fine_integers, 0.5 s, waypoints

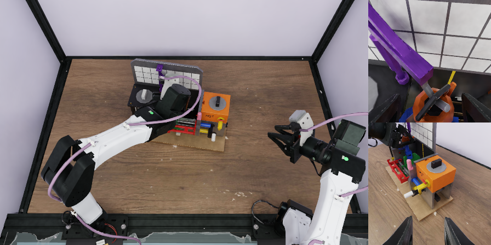R 215 -244 268, 66 66 -37, 71 -71 1, 28. L 393 64 204, 86 -4 -51, -3 -100 2, 57. Camera -178 25 979, 51 -1 -86, 0 -100 1
21514,-24429,26762,-21211,-8903,-14447,2761,39348,6358,20450,26995,-289,15313,5726

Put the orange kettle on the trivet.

21520,-24435,26770,-21212,-8927,-14457,2818,36210,7342,21362,27430,-344,15102,5753
